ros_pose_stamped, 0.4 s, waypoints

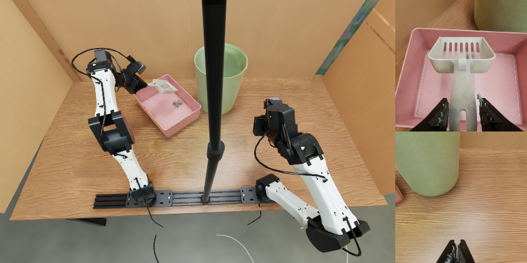R 222 -211 310, 82 0 -57, 0 -100 -1, 0. L 459 274 269, 49 -56 -67, -76 -65 -1, 21. Camera -189 48 909, 51 -2 -86, -3 -100 0
right_pose: {position: {x: 0.2222, y: -0.2108, z: 0.3098}, orientation: {x: -0.887, y: 0.003, z: -0.462, w: 0.003}}
right_gripper: {position: 0.0000}
left_pose: {position: {x: 0.4588, y: 0.2736, z: 0.2689}, orientation: {x: 0.829, y: -0.381, z: 0.373, w: 0.165}}
left_gripper: {position: 0.0213}

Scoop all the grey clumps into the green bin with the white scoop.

right_pose: {position: {x: 0.2235, y: -0.2100, z: 0.3083}, orientation: {x: -0.889, y: 0.001, z: -0.458, w: 0.002}}
right_gripper: {position: 0.0003}
left_pose: {position: {x: 0.4394, y: 0.2837, z: 0.2016}, orientation: {x: 0.841, y: -0.418, z: 0.307, w: 0.152}}
left_gripper: {position: 0.0000}
